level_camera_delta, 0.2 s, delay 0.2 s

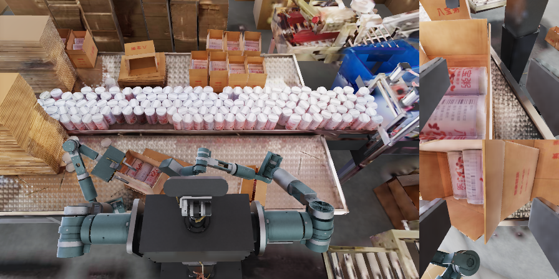R -188 1060 479, -61 75 26, 69 66 -29, 60. L -358 1071 476, 81 49 -31, -39 6 -92, 60. Camera 1314, 2 84 54, 100 -2 0

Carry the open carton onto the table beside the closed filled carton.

R500500500500500500499 L495436537490485512499
